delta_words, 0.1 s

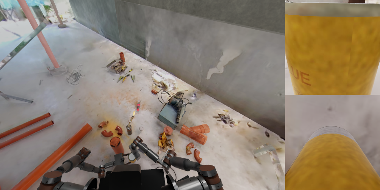R -79 1338 367, 1 100 1, 61 0 -80, 72. L -143 1341 334, 96 1 29, 29 -1 -96, 72. Camera 1486, 0 73 69, 100 0 0

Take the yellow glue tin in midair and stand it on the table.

R right 8 up 7 away 6 tipaway 0 L up 2 tipaway 0 close 6
